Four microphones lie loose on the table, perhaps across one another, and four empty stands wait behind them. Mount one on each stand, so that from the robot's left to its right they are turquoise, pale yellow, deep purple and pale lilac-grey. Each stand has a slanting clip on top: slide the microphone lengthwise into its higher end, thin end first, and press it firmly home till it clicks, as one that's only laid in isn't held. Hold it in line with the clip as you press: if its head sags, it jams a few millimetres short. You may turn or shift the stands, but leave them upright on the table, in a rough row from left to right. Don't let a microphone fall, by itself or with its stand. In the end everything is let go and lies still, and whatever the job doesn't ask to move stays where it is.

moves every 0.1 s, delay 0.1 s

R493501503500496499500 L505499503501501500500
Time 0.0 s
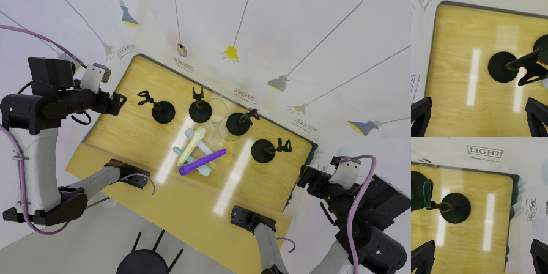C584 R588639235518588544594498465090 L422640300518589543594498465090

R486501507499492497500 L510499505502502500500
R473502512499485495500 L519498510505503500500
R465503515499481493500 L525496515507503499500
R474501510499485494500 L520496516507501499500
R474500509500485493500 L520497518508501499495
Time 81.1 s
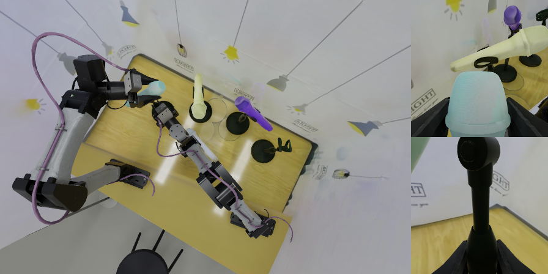C584 R444683306436499577577500564024 L460641305594532514514503401051

R541503529500516500490 L483540504491486510490
R541503528500516500490 L484540504486489509490
R541504528499516500490 L486541505480492509490
R541504528499516501490 L487541505475495508490
R541504529499516501490 L487541505473498508490
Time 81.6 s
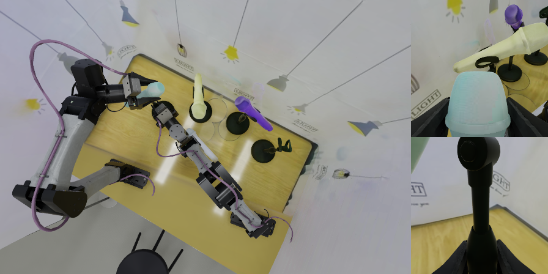C584 R444683306436499577577499564024 L460641304593531518516508402051

R541504528499516501490 L486541503475497508490
R540503528499516500490 L486541501479496509490
R528503520500512500490 L489532501487495507490
R520502514500508500490 L492525502492494505490
R515502511500507500490 L494521502494494504490
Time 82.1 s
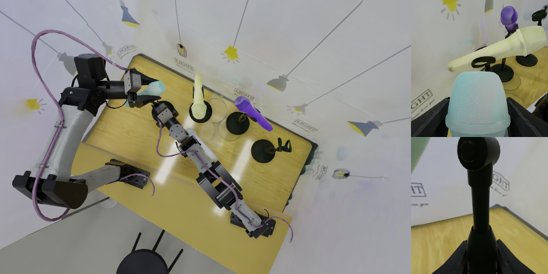C584 R444683306436499577577500564024 L460641305594532511511501401051

R510501507500504500490 L495517501495496503490
R506501504500503500490 L497514501495497502490
R503501501500502500490 L498512501495498502490
R500501499500501500490 L499510501496499501490
R498500498500500500490 L500508500497499501490
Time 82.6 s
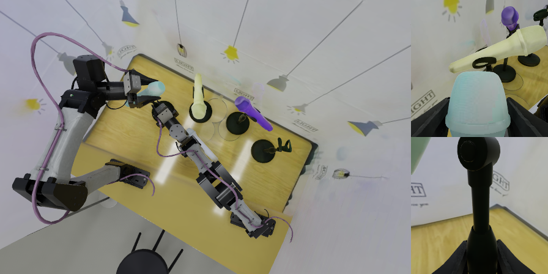C584 R444683306436499577577500564024 L460641305594531513512504401051

R496500496500499500490 L501506500497500500490
R495500496 L501505500
R496500497 L499508500497500501490
R498500497 L497511500497499501490
R498500498 L497512500496499501490
R498500498 L497512500496499501490
R498500498 L497512500496499501490
R498500498 L497512500496499501490
R498501498 L497512500496499501490
R498500498 L497512500496499501490
R498500498 L497511500496499501490
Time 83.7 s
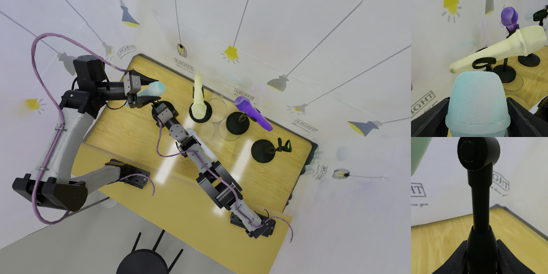C584 R444683306436499577577500564024 L460641305594530513512505401051

R498500498 L497511500496499502490
R498500498 L496510501496498502490
R498500498 L496510502496498502490
R499500498 L496509502496498502490
R499501498 L497508502496498502490
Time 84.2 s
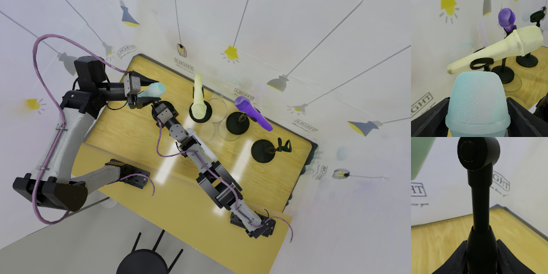C584 R444683306436499577577499564024 L460641304595529511511504401051

L497508502496498502490
L497508503497498502490
L498506503498498502490
L500502502
hold
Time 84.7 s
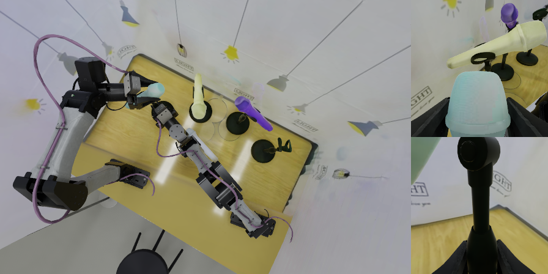C584 R444682306435499576576499565024 L459643304594531512512501401051

hold
hold
R501501501499501501536 L501500501500500500535
R501501500500501501536 L501500501500500500535
R501500501500501500529 L502499500500500500529
R498499499 L506489496503503497500
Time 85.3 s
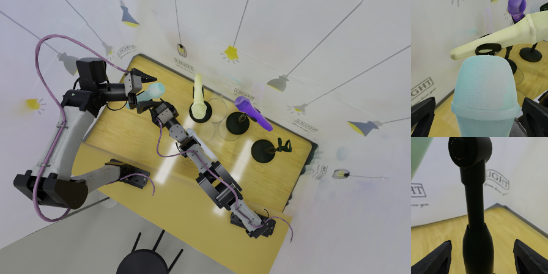C584 R445683306437499577577502563058 L458647306592536515516498401084

R497498498502499498500 L507485495505504496500
R496498498502498498500 L506485495505504496500
R497498498502499498500 L505485496505504496500
R501498493 L500484495505504496500
R506497487 L495484495505503497500
R515495476 L485483495504502498500
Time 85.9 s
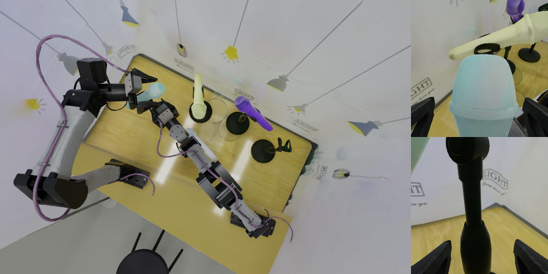C584 R446685305437500578578501563058 L458646305593534513515498401085

R521483469 L476484495503501499500
R515464477505499504500 L479488496
R514447478509499507500 L480492493
R516446475510499508500 L479495491497502499500
R514458478507499506500 L482496494497501499500
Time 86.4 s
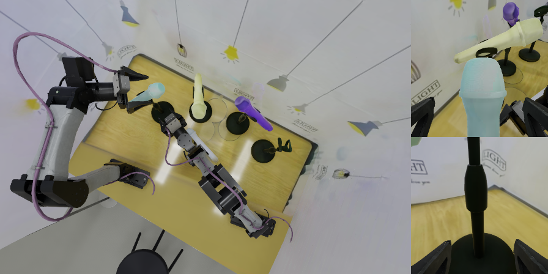C584 R454690295437507578578500563058 L451640304593532515514504401085

R516465477504499503500 L485491490497501500500
R518468474502499501500 L490485485497502501500
R519471473501499500500 L490482486497502501500
R512472481499500498500 L500477484497502503496
R507478488497500495500 L510477480496502504500
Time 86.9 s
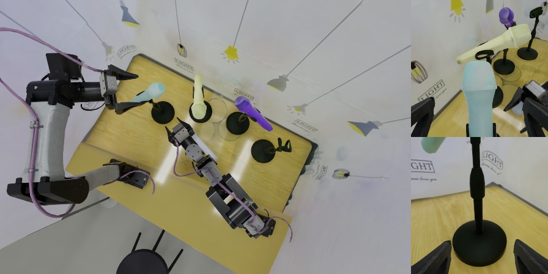C584 R462687285437509577578500563058 L446633301593533515513508401084

R506487490493501491500 L517474478496502505500
R506495493491501489507 L523472476497500506493
R503501496489501488507 L524471477497499506493
R501505497489501488500 L524475482497497506500
R499503500489501488500 L525477487498495506493
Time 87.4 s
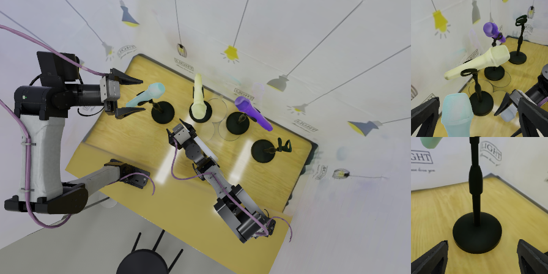C584 R465686283440523577578498562065 L455622292592537510507510401075

R498497502490501488500 L526479490499494506493
R497492502491501489500 L526479492500493505500
R497491501491501489508 L527477493501492504494
R497492500490501489508 L528478494502491503494
R497494499490501489500 L529478494502491502500
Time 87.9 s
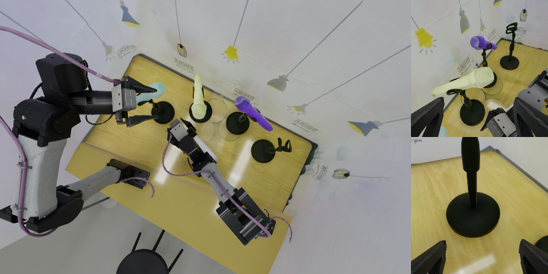C584 R465691285446542573579495561070 L468613283591541508504510401065

R498494498490501489500 L529477495503490501500
R498496497489500489500 L530476495504489500500
R499499497489500488500 L531476495504488499500
R499499496492500491500 L520482503504489499500
R500504495491500490500 L520482505504488498500
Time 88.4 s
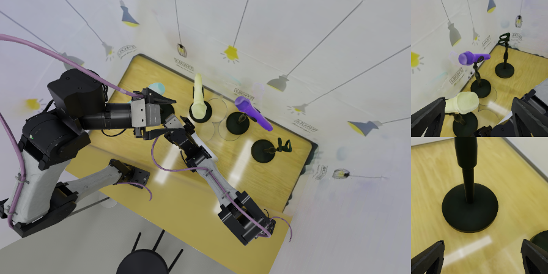C584 R464689287453556568579493561072 L483606272590542509504512401063

R501510493489500488500 L524482504504487497500
R500510495488500487500 L534480496505489496500
R500508494491500490500 L525484503504490496500
R502509492490500489500 L525484506504488496500
R503511491489500488500 L528483504504487495500
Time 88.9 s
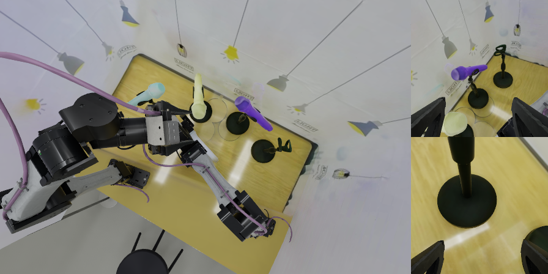C584 R465691288460567563579491561072 L491602267590541514508515401063

R501509493489500488500 L537480494505488494500
R502507492491499490500 L527483501504489495500
R504508490491499490500 L526483504504487494500
R505508490490499489500 L527482503504486493500
R504507492489500488500 L535481493505487492500
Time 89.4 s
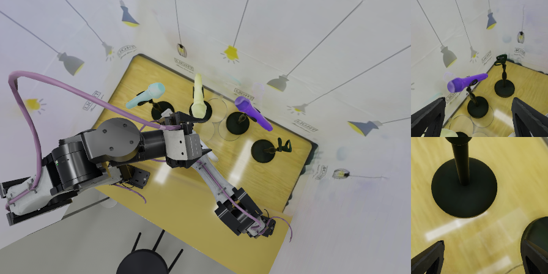C584 R465694287467576556578489561072 L502599260590538519513517402063

R503505492491500490500 L527483498504489493500
R506506489490500490500 L526484501504487492500
R508507487489500489500 L527483498504486491500
R507507488489500488500 L534481490504486490500
R506505489491500490500 L527484495503488492500
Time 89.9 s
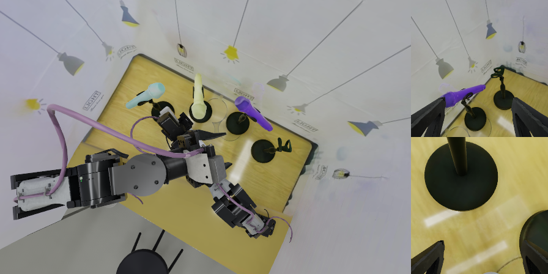C584 R466696288475584548578488562072 L513596251591534524518521404063

R509505486490500489500 L526486498503486491500
R510505484490499489500 L526487495503485491500
R511503484489499488500 L532485487504486489500
R509503485491499490500 L525487492503488491500
R511502484490499490500 L524492495503487491500
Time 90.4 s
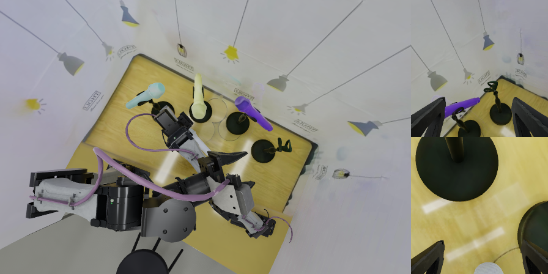C584 R468697287483590541577486563072 L525595241591528531525523406063

R513502482490499489500 L524492492503486490500
R514500482489500488500 L530491485503485488500
R513500483491500490500 L524492489502488490500
R515499481491499490500 L523497491501487491500
R518499478490499489500 L522498491502486490500
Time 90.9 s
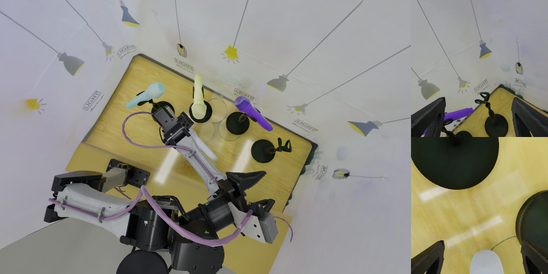C584 R470697284491594533576485564072 L535597232590521537532526409063

R518495479489499488500 L526498485502485488500
R514496483491499490500 L521499487501488491500
R516496480491499490500 L521503488501488491500
R520497477489499489500 L519503489502487491500
R520495477490499489500 L520503487502486489500
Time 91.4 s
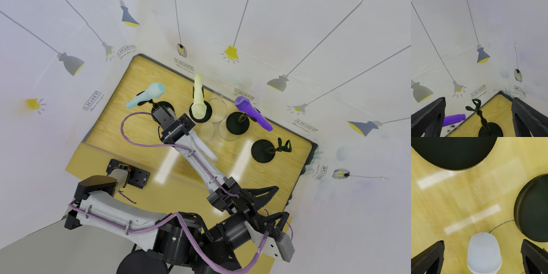C584 R474695280499597525574484565072 L544601223588514546542525413063

R517494481491499490500 L518504487502488491500
R518495480491500491500 L515506489502489493500
R516495482492500491500 L511503495501489493500
R516496482492499492500 L508499497501490493500
R514496484493499492500 L507500496501491494500
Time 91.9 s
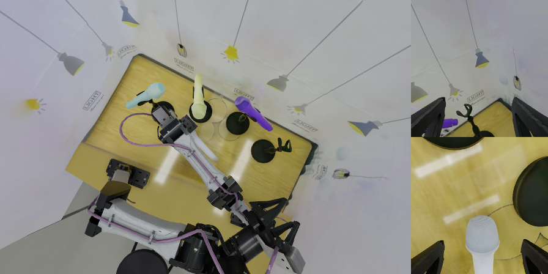C584 R476694278504598520573484566072 L550605216585508551548524416063

R514496485494499493500 L506502497501492495500
R512496486494499493500 L506504497501492496500
R512496486495500494500 L506505498501493497500
R511496487495500494500 L507505498501493497500
R512496487495499494500 L506506497501493498500
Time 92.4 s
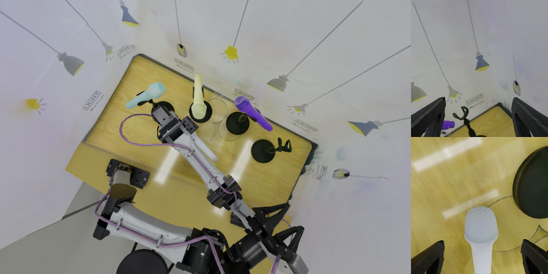C584 R478693276507598517573483567072 L552605213584504554552523418063

R511496487495500494500 L505505498501493498500
R509495488496499495500 L504504500501494498500
R508496490496499496500 L502504502501495499500
R508496490496500496500 L502503503500495499500
R508497490496500496500 L502504503500495499500
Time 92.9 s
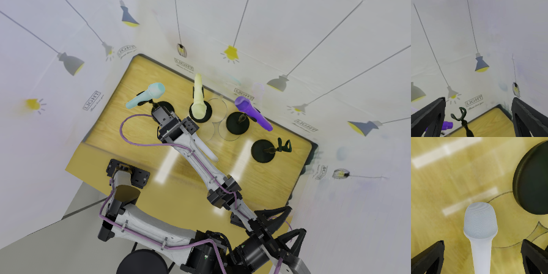C584 R479693275508598516572483567072 L553606211583502556554522419063

R507497490496499496500 L502504503500495500500
R507498492497500496500 L502505502501496500500
R505499494498500497500 L501504501
R503500496 L500502501
R501500498
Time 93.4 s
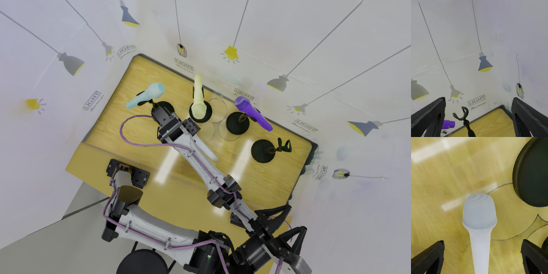C584 R481692273511599513572483567072 L553607212581501559558522421063

hold
L500502499
L501503499
L501503499
L501503499
L501503499
L501503499
L501503499
hold
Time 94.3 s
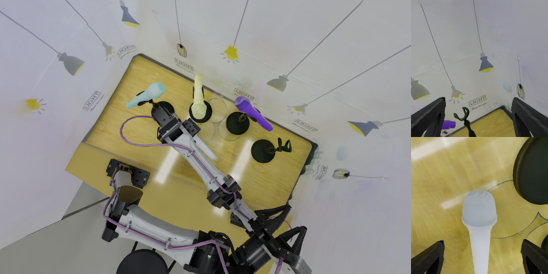C584 R481692273513598512572483568072 L553606212580501560558522422063

hold
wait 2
R501515501
R503527502
R504530501499500500500
R501517505502500503500
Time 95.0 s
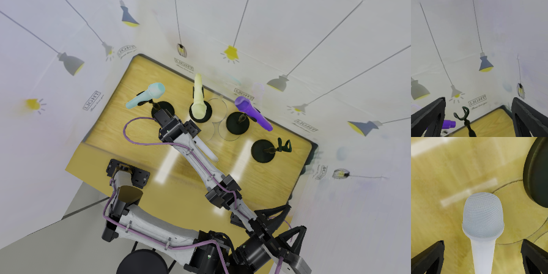C584 R483702271516598508571483568072 L553607212580501560558522422063

R499508510504500505500
R501508507503499504500
R501503507503499503500
R501499507503500503500
R503497507503500503500
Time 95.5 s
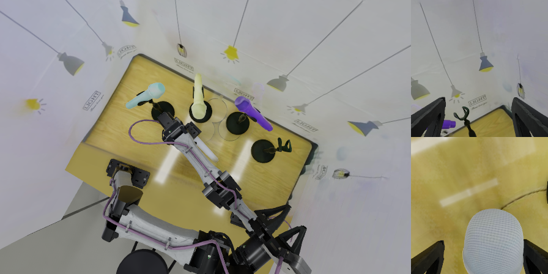C584 R482708272514598510570483569072 L553607212580501560558522422063

R505499504
R506500503
R505498505
R506498505
R506498504
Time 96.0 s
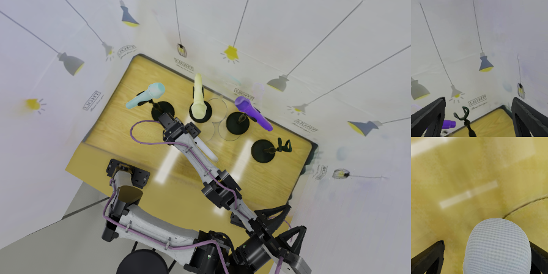C584 R482711272514598511570483569072 L553607212580501560558522422063

R506498504
R507498504
R507497504
R506497504
R507498504
R506497504
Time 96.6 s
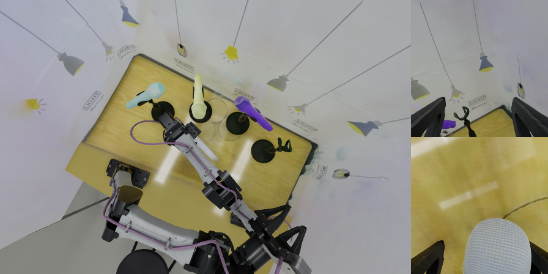C584 R482711272513599511570483569072 L553607212580501560558522422063

R506497504
R504497503
R502497501
R501497500
R501497499
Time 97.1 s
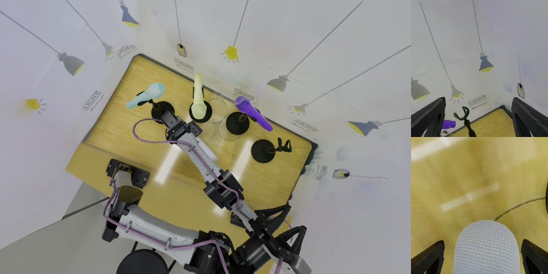C584 R483711274512599512571484568072 L553607212580501560558522422063

R501497499
R500497499
R500498499
R499498498
R499498498
R499498498
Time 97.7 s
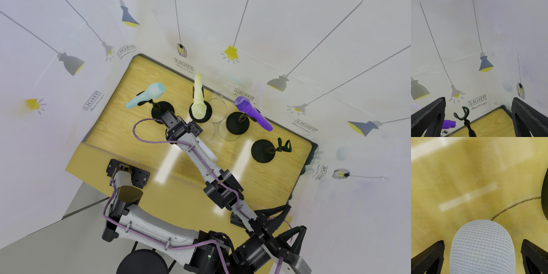C584 R483711274513598513571482568072 L553607212580501560558522422063

R498498498
R499498498499500501460
R498498498499500501460
R497498499499500501460
R497498499499500501460
R497498500500500501460
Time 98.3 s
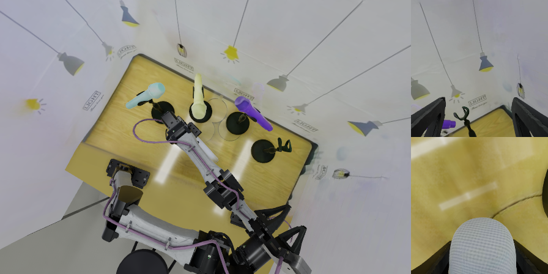C584 R484711274513598512571482568050 L553607212580501560558522422063

R496499501500500502460
R497495501 L493500495
R497491501 L486500489499500500500
R498478501 L474498481
R499467501 L462487478497499498500
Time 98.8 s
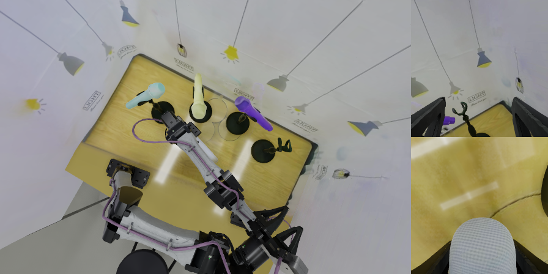C584 R483709274512599511571483568050 L553612209581504559556527421063

R500465500 L458475485495498494500
R502467496 L453466490494497492500
R505471492 L451468493494495492500
R506471490498499498490 L451474492494495493500
R506473488498498499490 L451481488495496493500
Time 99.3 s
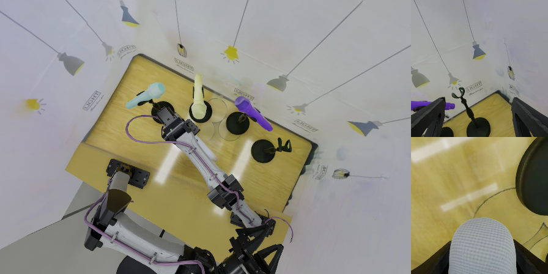C584 R483696275511599513571483568050 L539613197582505557554527420063

R507476485498497500490 L450486488495496494500
R508477483499497500490 L450486490495496494500
R511477480499495501490 L451485492494496492500
R512480478500494502490 L450487494494495492500
R511482479500493503490 L453488497493495492500
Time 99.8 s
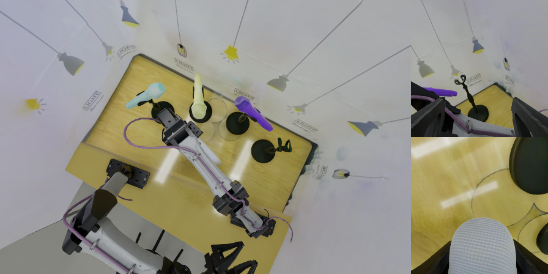C584 R486688269511599511569484570050 L525616187583505556553529420063

R513478483503492506490 L460494502493495492500
R515474486506491508490 L465501507493494492500
R517473488506490508490 L471505511493494493500
R518469493508490509490 L481508516492493492500
R519468497510489509490 L489509521492493492500
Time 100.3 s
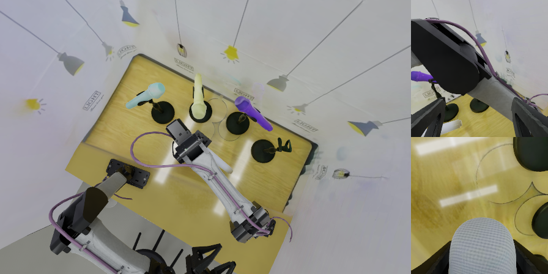C584 R495675260503599516562486577050 L513624183581504558555527421063

R522470496510489508490 L494512526492492492500
R519470495510488508490 L503511531491491492500
R516469497510488508490 L511510536491489491500
R514471497510488507490 L517512538491489491500
R511474498510488507490 L521518535493490493500
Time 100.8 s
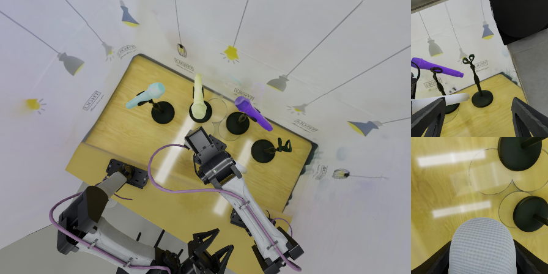C584 R504662256492596526555482582050 L514633191577504564561522424063

R510477498509489506490 L525522530494491495500
R508478500509489506490 L528522529494492495500
R503487502507492504490 L520511520495495495500
R502488503507492504490 L521507520494496494500
R502487502507492504490 L523505521494496493500
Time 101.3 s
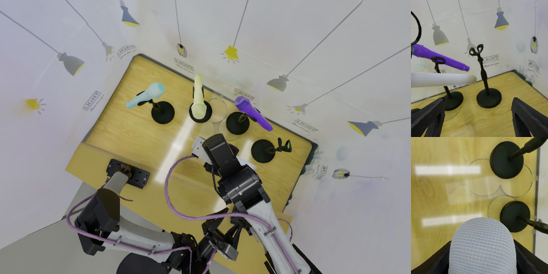C584 R509651254483592535546476585050 L523644201570505572570520431063

R505483502508492505490 L529510526494495493500
R506479502509492506490 L532513530495494493500
R505478502510492506490 L532512529495494493500
R504479502509491506490 L531509528495495492500
R503481502509491505490 L531507527495495492500
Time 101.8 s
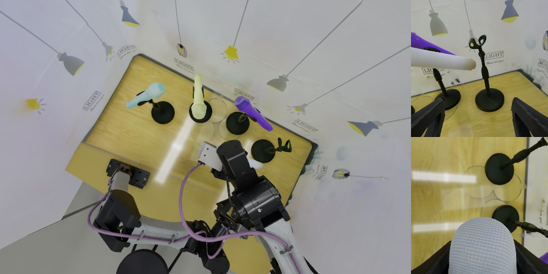C584 R513643252476588541541471586050 L533654211564506576575516436063

R503481503510491505490 L531508528496495492500
R503480502510491505490 L531510529496495492500
R504479503511491505490 L530512530497496493500
R504479503511491505490 L530512530498496493500
R503479504511490505490 L530512530498496493500
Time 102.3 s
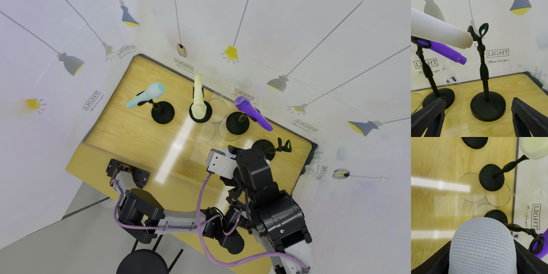C584 R518635250468582548534463586050 L545666222559505581580511441063

R504479504511490505490 L530512530498496492500
R504480505512490505490 L528512529498496492500
R503480505512491505490 L525510527499497492500
R500483505510492505490 L520504522499498493500
R499487506509493504490 L517501518499498493500
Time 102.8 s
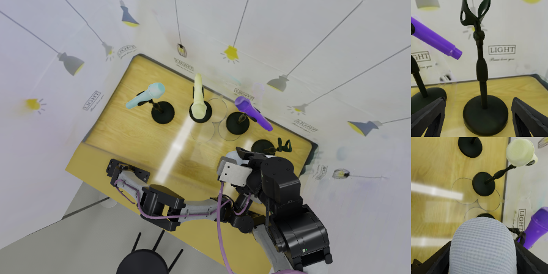C584 R523628248461576553529456585050 L554675231555504583583508445063

R499490508508493504490 L515498516499498493500
R500491508508494503490 L514498514499498494500
R499491508508495503490 L512500514500498495500
R498493508507495503490 L510500514500498496500
R498494509506496503490 L509498513500498496500
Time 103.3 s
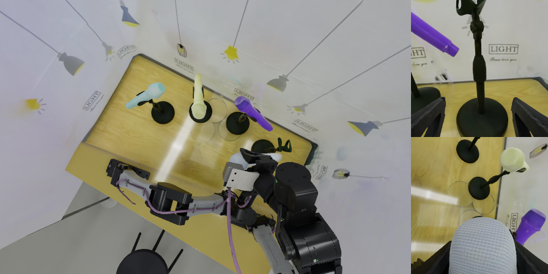C584 R525625248457572555526451583050 L559679235553502585584504447063

R498495510505496503490 L509496512500498496500
R498496509505497503490 L509495512500498496500
R498495509506497503490 L508496512500499496500
R498495509505497503490 L507496512500499496500
R497495509505497503490 L506495510500499497500
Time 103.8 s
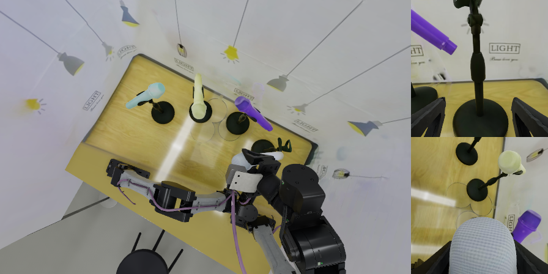C584 R526624247456570556524449583050 L560682237552501585585503448063

R496496510504498503490 L505493508499499497500
R495497510504498503490 L504491507499499497500
R496497510504498502490 L504491507499499497500
R496497510504499502490 L504491507
R497498509503499502490 L503493506
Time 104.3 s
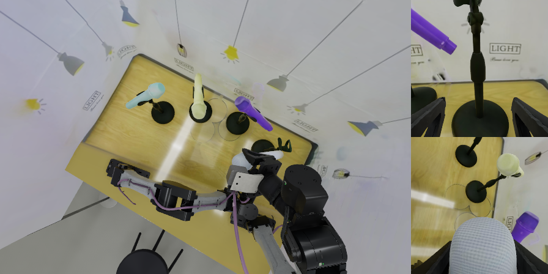C584 R526623248454568557523448582050 L561681238552501585585502448063

R498499507 L502497505
R499500504 L501500502
R499501503
R499502501
R500502501
